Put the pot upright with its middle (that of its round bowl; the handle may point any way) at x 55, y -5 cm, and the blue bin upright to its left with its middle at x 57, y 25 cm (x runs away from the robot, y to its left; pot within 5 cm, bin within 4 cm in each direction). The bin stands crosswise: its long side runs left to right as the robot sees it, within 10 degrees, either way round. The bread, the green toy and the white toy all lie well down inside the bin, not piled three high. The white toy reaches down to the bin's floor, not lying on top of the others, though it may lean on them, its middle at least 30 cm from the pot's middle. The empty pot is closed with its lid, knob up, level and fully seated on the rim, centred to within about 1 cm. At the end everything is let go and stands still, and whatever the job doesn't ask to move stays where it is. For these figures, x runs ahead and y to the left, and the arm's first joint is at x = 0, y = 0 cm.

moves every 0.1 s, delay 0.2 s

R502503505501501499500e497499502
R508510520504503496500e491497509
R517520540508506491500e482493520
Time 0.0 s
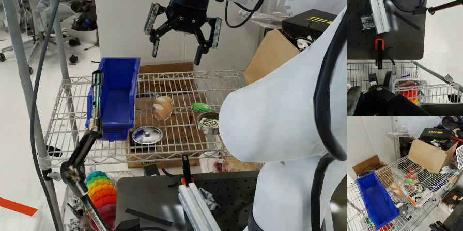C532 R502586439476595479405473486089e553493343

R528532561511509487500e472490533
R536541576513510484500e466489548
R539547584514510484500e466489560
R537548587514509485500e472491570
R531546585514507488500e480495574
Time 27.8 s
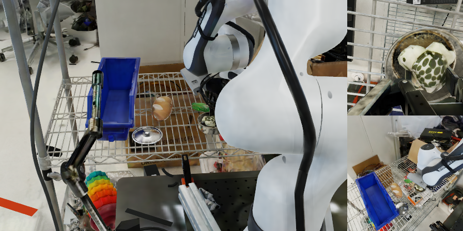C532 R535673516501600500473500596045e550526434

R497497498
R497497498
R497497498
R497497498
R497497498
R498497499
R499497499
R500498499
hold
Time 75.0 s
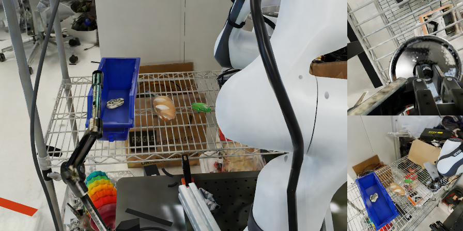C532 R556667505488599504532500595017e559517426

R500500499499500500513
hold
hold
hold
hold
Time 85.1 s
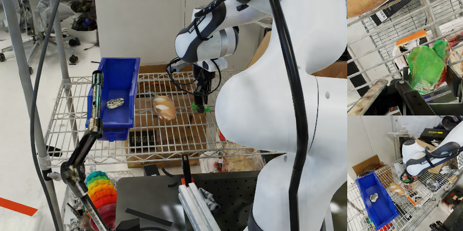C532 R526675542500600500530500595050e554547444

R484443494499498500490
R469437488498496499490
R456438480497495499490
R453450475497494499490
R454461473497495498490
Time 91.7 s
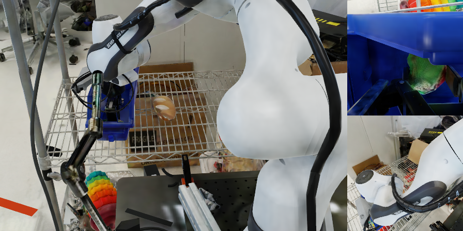C532 R455674515499600500500500600050e525547441

R501498499
R499498500
R499498500
R498498501
R498498501
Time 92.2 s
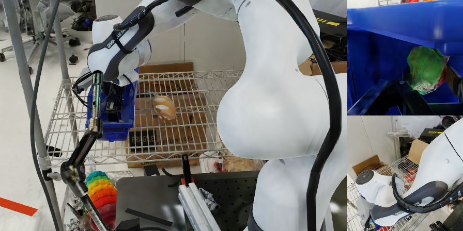C532 R456674515500600500500500600050e525547441

R498499501500500500514
R498499501500500500514
R498499501500500500514
R498499501500500500509
R498499501
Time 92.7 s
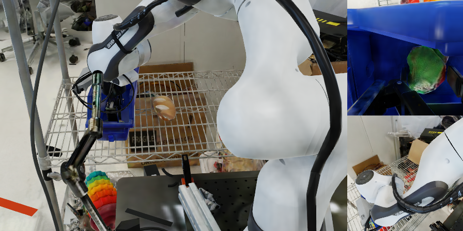C532 R456674514500600500500500600064e525546441

R499499502
R499499502
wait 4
R499487505
R499474509
R500455515
R500440517
R499437516499493501500
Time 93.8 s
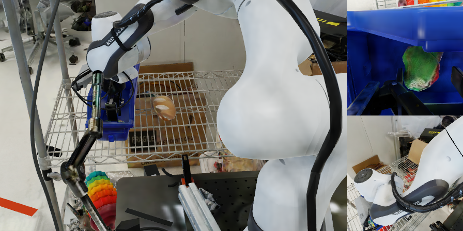C532 R456667518501600502501498600064e526543440

R498440513500487502500
R500449510501480502500
R502457507501476501500
R506464505502473500500
R509469503502472500500
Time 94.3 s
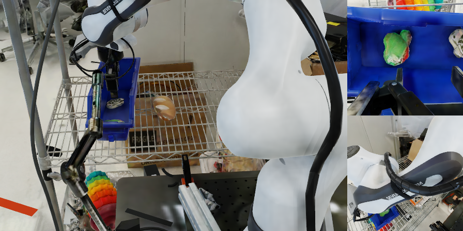C532 R455645526500600508484493598064e528535437

R515475499503471499500
R519479496504471498500
R524485494505470498500
R526489491505470499500
R531496488505470498500
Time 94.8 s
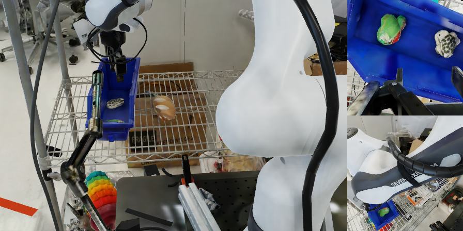C532 R460636528500599514452488587064e533529434

R535500485506470498500
R538505482506471497506
R540508479506471497506
R541509477506471497507
R542509476507471496500
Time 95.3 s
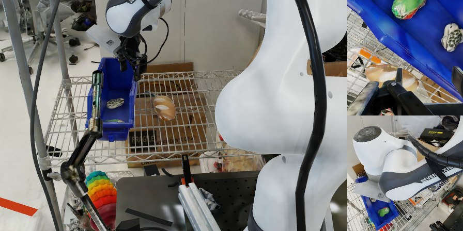C532 R473638525498598521426485565070e542522431

R541509477507471496500
R540509477507471495500
R536510481507471495500
R534511484508471494500
R528514489508471494505
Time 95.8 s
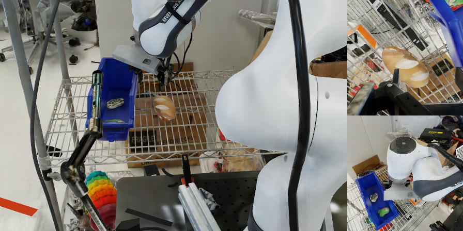C532 R488645519496596528408486536072e550517428

R524516493508471493505
R517520499508472493505
R511522503508473493500
R503517504506479495500
R496519506504482496500
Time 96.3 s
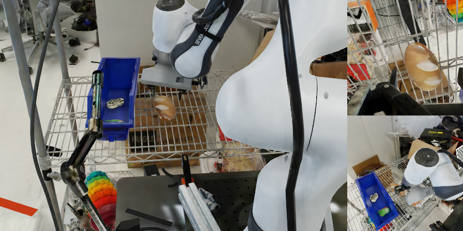C532 R498651517496593536400493507077e553517428

R492518509504484497500
R490518513504485497500
R490516514503487498500
R489515514502491500500
R489514514502493501500
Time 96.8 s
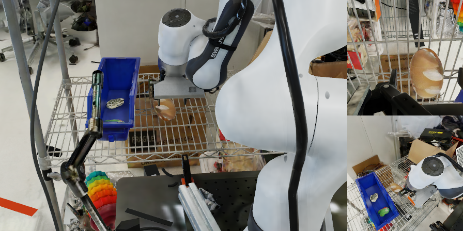C532 R500657517496592539401500489078e552520430

R489514514501494501500
R489514513501495502500
R489514513501496502500
R489512512501496502500
R490509511501497502500
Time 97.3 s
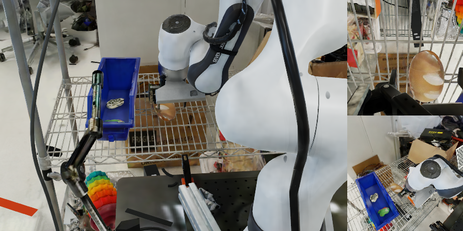C532 R499660519496592539401501486078e551523432

R490507509501497502500
R490505508501497502500
R490504508501497502500
R490504507501497502500
R490504507501497502500
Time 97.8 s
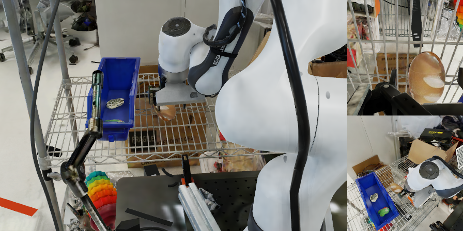C532 R499662520496592539401501485078e551524433

R491504507501497502500
R491504507501498502500
R491504507501498502500
R491504507501498502500
R490504507501498502500
R490504507501498502500
R491504507500498502500
R491504507
R491504507
R491504507
R491504506
R491504505
R493504504
R494503503
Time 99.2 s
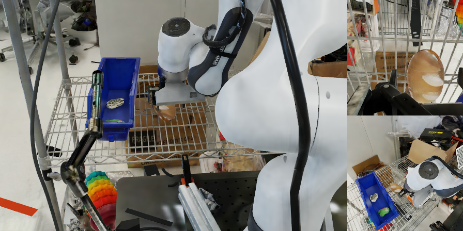C532 R498662521495592540401501485078e551525434

R495501502
R495501502
R495500501
R495500501
R495501501
R495508505500496501500
R495516509500494501500
R495522512500493501500
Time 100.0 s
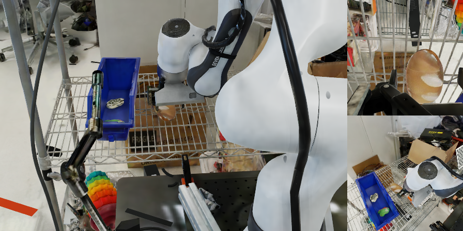C532 R498663521494592540401501484078e551527435

R495526514500493501500
R495526515500495501500
R495525514501496501500
R494522514501497501500
R494521513501497501500
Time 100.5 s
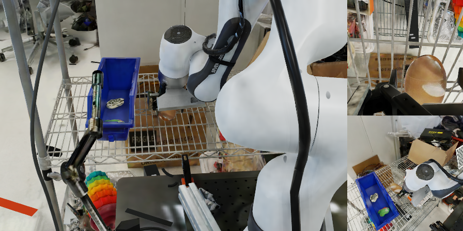C532 R497671525492592539402500480078e551533439

R494514510
R495509508502497500500
R497504506502497500500
R498501504
R498500503501499500460
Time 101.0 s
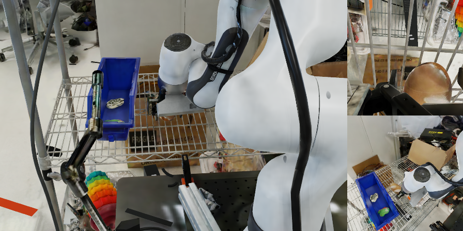C532 R496675527491592539402500479078e551538441

R498500503501499500460
R498501502501499500460
R498501502501499500460
R499501502501499500460
R499501501501499500460
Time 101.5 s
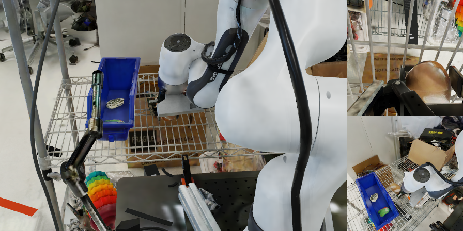C532 R496675527491592539402500479055e551538441

R499501501501499500460
R498501501500500501460
R498501501
R498501501
R498501501
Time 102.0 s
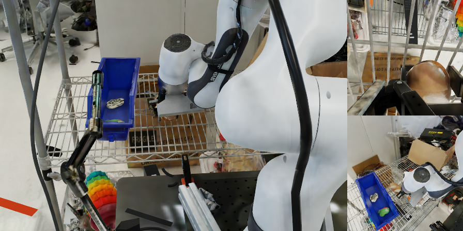C532 R496675527491592539403500478055e551538441

R498501501
R499488501
R499475500
R500455500
R502437498
R504423493
R506417486498499496490
R499419478493500494490
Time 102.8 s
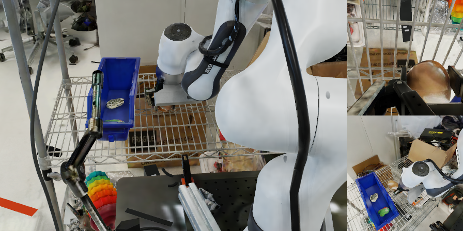C532 R493663532487590541402495479055e553533438

R491424471489500493490
R476435465484501493490
R465445461481501494490
R462459463480501495490
R463468470481501495490
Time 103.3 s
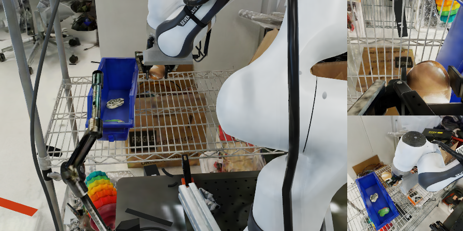C532 R484636528489595530402494483054e555520430

R466474477482502496490
R477484485487501497490
R473487487486501497490
R469490486483501498490
R467489486482502498490
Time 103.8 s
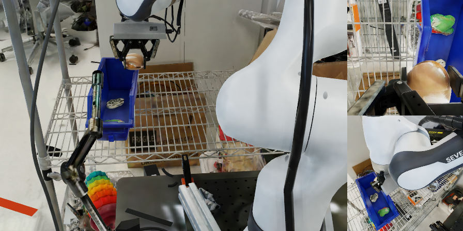C532 R470626520494599512401495488054e549519430

R463497487479502498490
R462505487476503498490
R469522490475504497490
R477536494475505497490
R486537498479504498490
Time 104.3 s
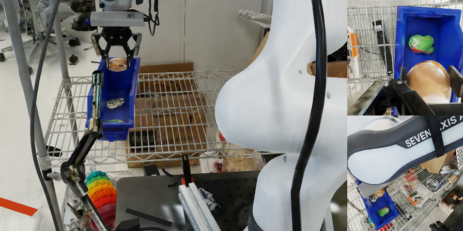C532 R458625514498599489400497494054e540529435

R492541500481504498490
R497538501483503499490
R499533501484502499490
R499527501489501500490
R499521501492500501490
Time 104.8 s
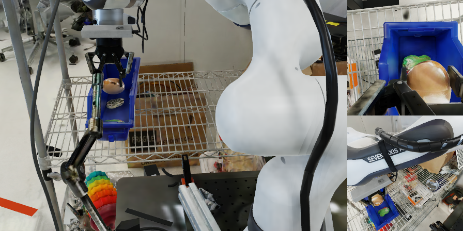C532 R455642513500595468400501500054e528549442

R499515500495499501490
R502508499496499500490
R503505498497499500490
R504503498
R505503498
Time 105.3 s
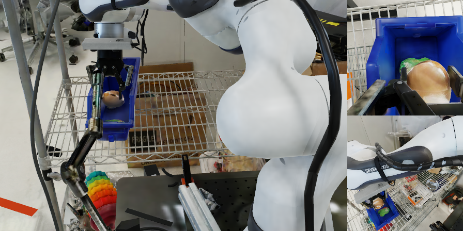C532 R453650513499593464400500502054e523560444

R505504498
R505505498
R504505498
R503503499
R503501500
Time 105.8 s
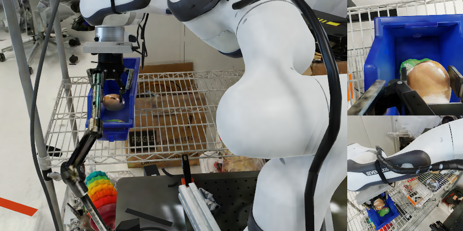C532 R454653513499593463400500502054e523561444

R503499500
R503498500
R503498499
R503498499
R503498499
R503498499
R503498499
R503498499
R503498499
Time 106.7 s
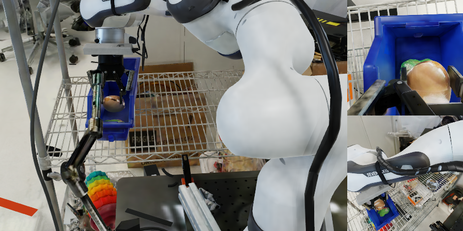C532 R454654513499593463400500501054e522562444

R503498498
R502499498
R502499498
R502499498
R501499498
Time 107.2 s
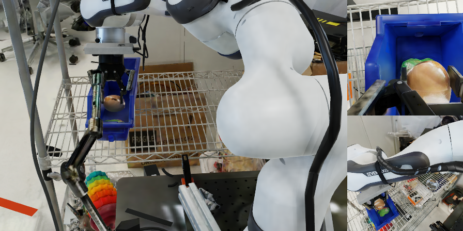C532 R454654513500593463400500500054e522562444

R501499498
R501499498
hold
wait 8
R500499500500500500514
R500499500500500500512
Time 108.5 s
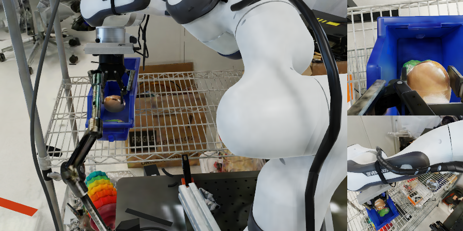C532 R454653513500593462400500500054e522562444

R500499500500500500512
R500500500500500500507
hold
hold
hold
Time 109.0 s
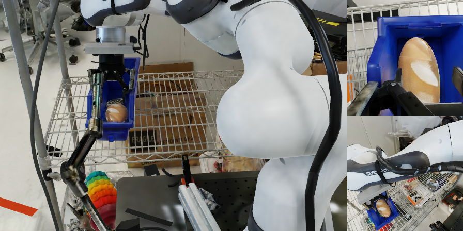C532 R454653513500593462400500500066e522562444

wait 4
R500489500
R500478500
R501463502503500500500
R503451504506500500500
R513454514512500499493
